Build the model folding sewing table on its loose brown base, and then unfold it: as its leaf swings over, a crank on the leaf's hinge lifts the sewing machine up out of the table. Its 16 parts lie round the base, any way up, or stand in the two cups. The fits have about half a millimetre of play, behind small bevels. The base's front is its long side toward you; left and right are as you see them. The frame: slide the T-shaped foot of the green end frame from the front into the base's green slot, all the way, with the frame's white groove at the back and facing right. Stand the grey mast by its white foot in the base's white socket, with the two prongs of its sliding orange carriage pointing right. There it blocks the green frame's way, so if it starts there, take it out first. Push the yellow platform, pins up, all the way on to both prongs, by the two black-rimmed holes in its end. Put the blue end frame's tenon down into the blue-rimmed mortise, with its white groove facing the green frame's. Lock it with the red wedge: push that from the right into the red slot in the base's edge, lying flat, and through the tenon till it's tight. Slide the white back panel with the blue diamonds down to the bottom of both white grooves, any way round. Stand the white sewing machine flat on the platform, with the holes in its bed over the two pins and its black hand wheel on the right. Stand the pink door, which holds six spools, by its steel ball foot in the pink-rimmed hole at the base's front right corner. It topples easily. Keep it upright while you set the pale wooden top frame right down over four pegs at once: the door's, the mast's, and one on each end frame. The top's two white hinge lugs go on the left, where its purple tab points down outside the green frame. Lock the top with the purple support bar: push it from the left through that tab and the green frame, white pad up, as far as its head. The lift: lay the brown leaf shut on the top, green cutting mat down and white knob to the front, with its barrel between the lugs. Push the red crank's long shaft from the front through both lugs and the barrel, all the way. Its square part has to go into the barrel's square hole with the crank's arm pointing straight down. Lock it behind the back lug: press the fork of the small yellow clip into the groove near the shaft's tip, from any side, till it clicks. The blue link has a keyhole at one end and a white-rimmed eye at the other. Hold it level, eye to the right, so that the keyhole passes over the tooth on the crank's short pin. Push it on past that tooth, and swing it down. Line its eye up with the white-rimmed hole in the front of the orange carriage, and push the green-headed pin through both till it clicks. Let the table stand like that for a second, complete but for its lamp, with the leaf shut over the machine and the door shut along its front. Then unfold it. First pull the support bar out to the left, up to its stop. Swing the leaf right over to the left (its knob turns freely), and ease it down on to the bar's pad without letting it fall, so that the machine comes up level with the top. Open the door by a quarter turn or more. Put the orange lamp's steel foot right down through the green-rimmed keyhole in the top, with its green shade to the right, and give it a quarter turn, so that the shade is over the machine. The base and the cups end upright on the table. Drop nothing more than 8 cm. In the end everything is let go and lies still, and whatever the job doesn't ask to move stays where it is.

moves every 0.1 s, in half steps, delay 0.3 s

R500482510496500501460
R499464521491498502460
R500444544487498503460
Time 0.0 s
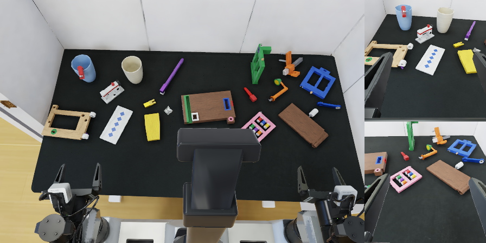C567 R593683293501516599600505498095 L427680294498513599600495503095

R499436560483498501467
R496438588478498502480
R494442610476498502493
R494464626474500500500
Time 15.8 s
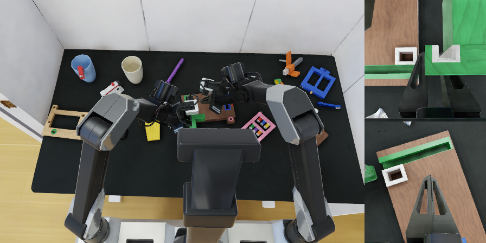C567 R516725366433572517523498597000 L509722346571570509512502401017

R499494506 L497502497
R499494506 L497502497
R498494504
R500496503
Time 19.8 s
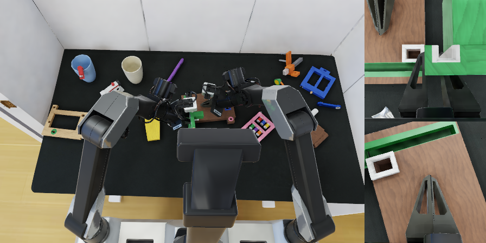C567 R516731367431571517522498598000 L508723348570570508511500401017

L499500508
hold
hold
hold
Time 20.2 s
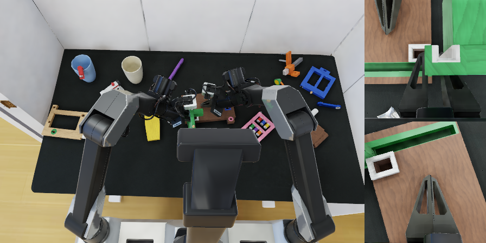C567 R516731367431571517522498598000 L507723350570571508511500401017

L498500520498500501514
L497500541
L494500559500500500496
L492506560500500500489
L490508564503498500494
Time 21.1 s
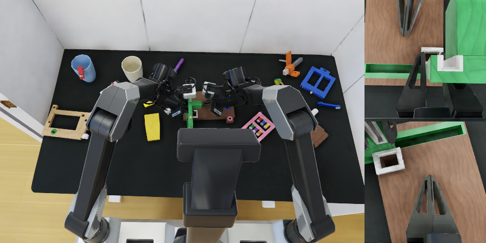C567 R517731368431570518523497597000 L507723360571570502508495400020

R498502494 L489502553508494501500
R498502494 L489502550508494501500
R499502496 L489502550510494500500
R499502496 L490502544510494500500
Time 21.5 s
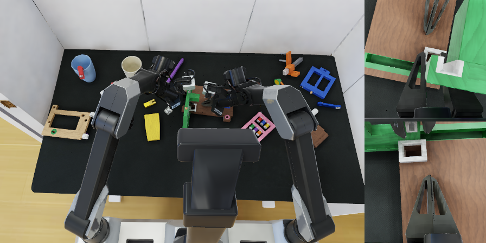C567 R517731368431571518523498597000 L507723367571571502508495400020

L490502542508494501500
L488502543510494502500
L487502538510494502500
L488502536510494502500
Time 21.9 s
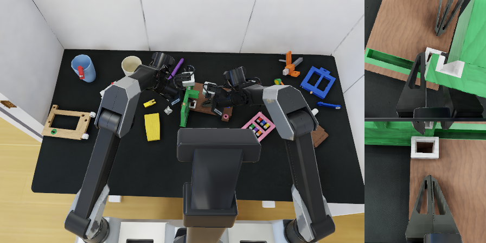C567 R517731367431571517523498597000 L506723370571570502508495400020

L489502534510492502500
L488502536510492502500
L489502537510492502500
L488502536510492502500
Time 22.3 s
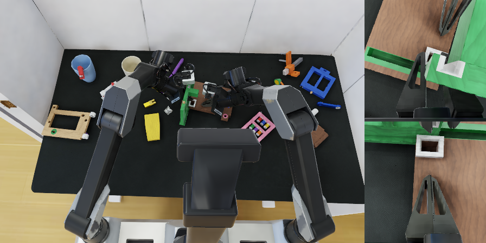C567 R517731367431571517523498597000 L506723371571570502507495400020

L488502533510492502500
L488502533511492501500
L490502532510492502500
L490502532510492502500
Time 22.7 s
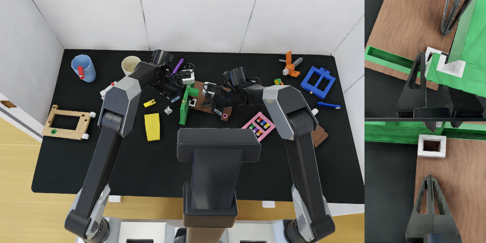C567 R517731367431571517522498597000 L506723372571570501507495400020

L490502532510492502500
L490502532510492502500
L490502532510492502500
L490502532510492502500
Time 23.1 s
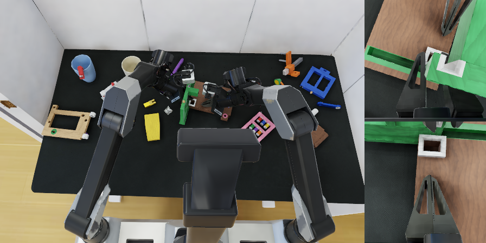C567 R517731367431571517522498597000 L506723372571570502507495400020

L490502532510494502500
L488502533510492502500
L490502532511492501500
L488502530511492501500
L488502530510494502500
L488502530510494502500
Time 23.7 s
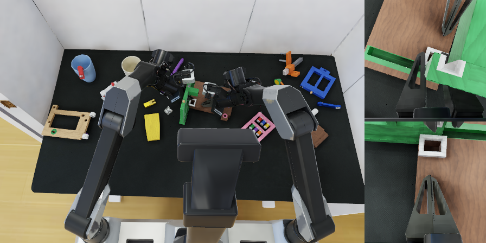C567 R517731367431571517522498597000 L506723372571570502507495400020

L488502530510492502500
L488502530510492502500
L488502530510494502500
L487500526510494502500
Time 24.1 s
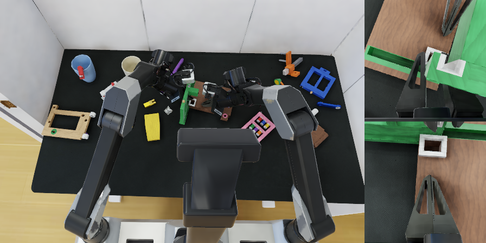C567 R517731367431571517522498597000 L506723372571570502507495400020

L489500522510492502500
L485500517510492502500
L486500511508494504500
L485502507507494505500
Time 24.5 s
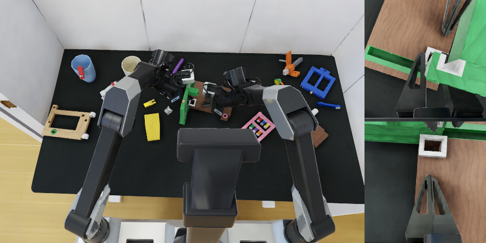C567 R517731367431571517522498597000 L506723372572569503508496400020

L484504500505494503500
L483502495503496503500
L482502491501496504500
L483502488498496504500
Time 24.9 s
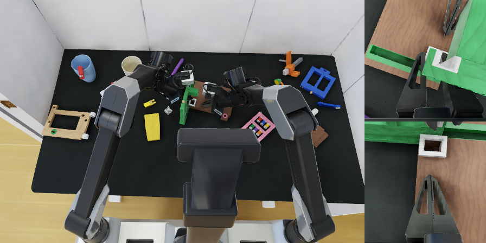C567 R517731367431571517522498597000 L506723372572569506509500400020

L483502483497496505500
L484502480
L487502477
R501502504 L488504479
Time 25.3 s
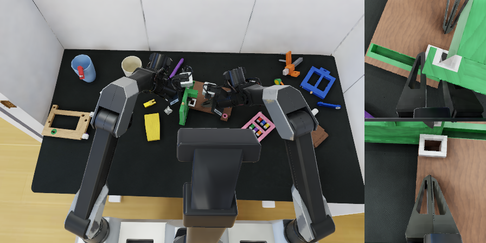C567 R517731367431570516522499598000 L505722371571570509510502401020

R502502506 L491504476
R503502507 L491504473494500502500
R505502509 L491504473494500502500
R503500510 L494504479493500501500
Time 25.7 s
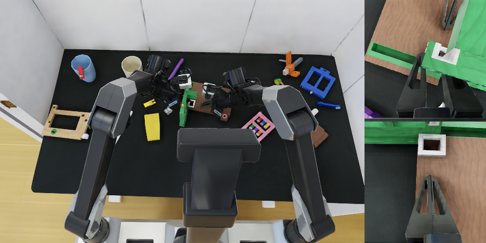C567 R516731366431571515521500598000 L503722369571570511512503401020

R503502510 L496506483493502501500
R504502512 L497506484493502501500
R504502512 L497506484494502502500
R504500512 L497508484494502502500
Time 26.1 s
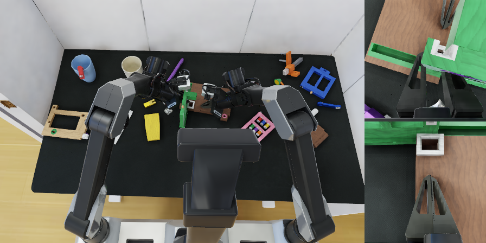C567 R516731365431571515521500598000 L503722368571570511512503401020

R504500512 L496506485494500502500
R504500512 L496506485494500502500
R504502512 L498506488
R504502512 L500508490
R504500512 L500508490
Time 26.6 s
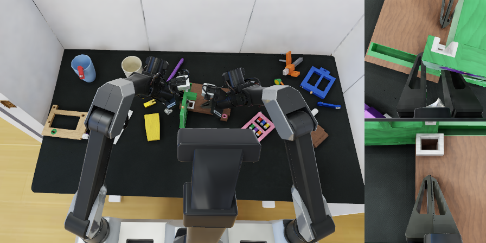C567 R516731365431571515521500598000 L502722368571570511512503401020

R504500512 L500506490
R503500513 L501504492
R503500513 L502506493
R503500513 L502506493
R503500513 L502506493
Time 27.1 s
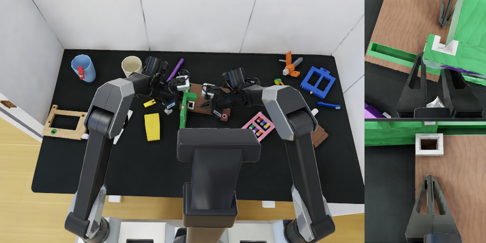C567 R516731365431571514521500598000 L502722368570570510512502401020

R504502515 L502504493
R504502515 L501504494
R503500513 L501506494
R503500513 L502506493
R503502513 L502504493
R503500513 L501506494
R501484514503502500530 L503498472493512495500
R499468514506502501530 L507490451491522489500
R496446511507504505520 L511472427489532480500
R494424518512508508500 L514456412490538472500
R487410518518516516500 L511446419490534469500
R482402519524522524500 L509434438496526467500
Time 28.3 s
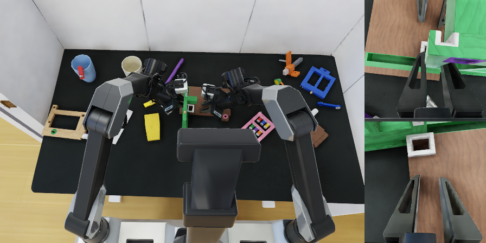C567 R516731363432573512521503598029 L502720359576565496498497400019

R483406501524526530500 L510436464502518470507
R492416486521530529500 L508438481506510475500
R502424452516526523500 L507454502509504482500
R509428426511522520500 L506468511511502488500
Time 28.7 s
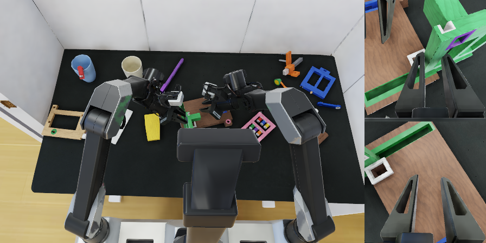C567 R515723360429565527539503592029 L502714341583549473476488404021

R493426403510502512500 L506482513511500494500
R477426392511484507500 L506488513509500495500
R460420399513474510500 L507488515509500495500
R453418410515468516500 L507488515509500495500
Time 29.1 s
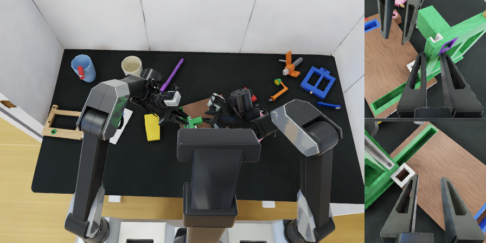C567 R517719340430563532546507588029 L502710340585545472474490404019

R449424433518470519500 L506490513507500497500
R447432450518476522500 L505494509506500498500
R435440455512476524500 L504494512507500497500
R429444460509476524500 L506494513510500497500
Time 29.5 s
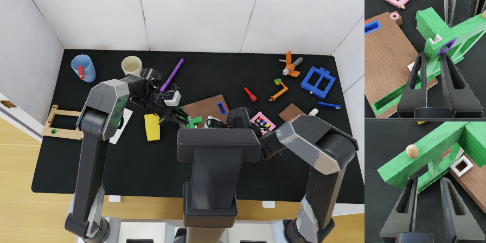C567 R512714325426563525534502594028 L502710340585545472474489404019

R441446468506478523500 L507496518510498497500
R453446474505482522500 L505496519510498497500
R461446477504484520500 L506496521510498497500
R461446477505484519500 L506496521510498497500
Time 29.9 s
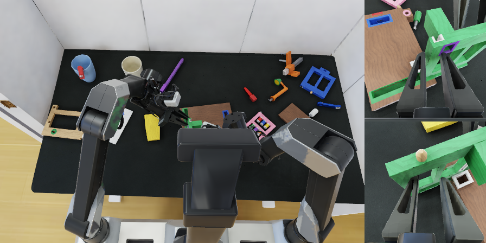C567 R508713323424560524530500595027 L502709339585545471473488404020

R463446476505484519500 L505496519510498497500
R463446476505484519500 L505496519512498496500
R463446476504484520500 L506496521512498496500
R463446476504484520500 L506496521510500497500
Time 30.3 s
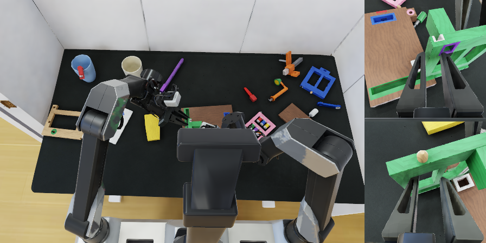C567 R508713323424560524530500595027 L502709339585545471473488404020

R463446476505484519500 L505496519510500497500
R463446476505484519500 L505496519510498497500
R463446476504484520500 L506496521510498497500
R463446476504484520500 L506496521510498497500
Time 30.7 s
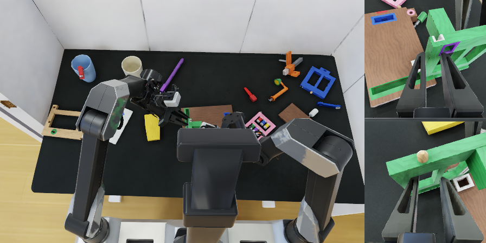C567 R508713323424560524530500595027 L502709339585545471473488404020

R463446476504482520500 L505496519510498497500
R500500500500500500500 L500500500500500500500
hold
R496494498
R488470504505496509500 L499500506
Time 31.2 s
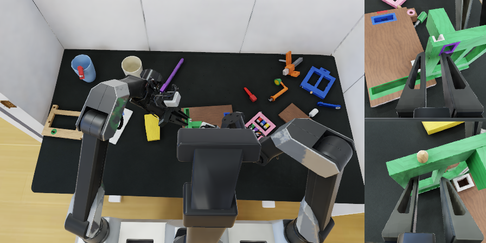C567 R508713323424561524530500595028 L502709339585545471473488404020

R485456520510500512500 L497504503
R483454524511502514500 L497504503
R483454524511502514500 L497504503
R487464518509500511500 L497504500
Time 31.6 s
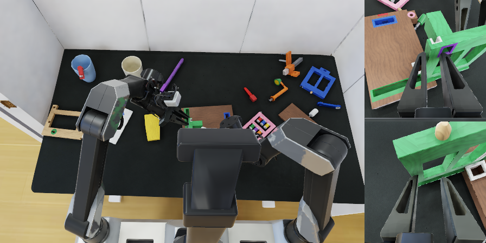C567 R509719319428566519529504596029 L503709339585544471473489404019

R490474513506500508500
R492482509505500506500
R493484508505500506500
R495488507
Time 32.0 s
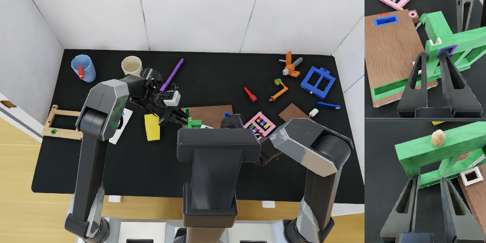C567 R508716321426563521529502596029 L502709340585544472473489404019

R495492504
R496494501
R497496500
R509490498 L496498501500500500514
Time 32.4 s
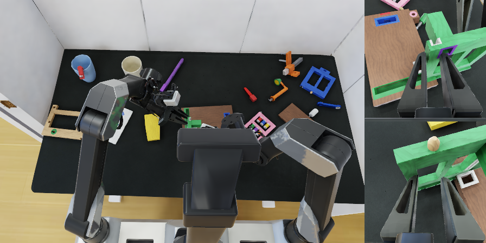C567 R508714321424562522529501596029 L502709340585544472474490404019

R520482496500500500500 L490494503
R534480491 L482490507500500500496
R543494486495502494500 L480490511500498500491
R540506486494502492500 L483490514500498500495
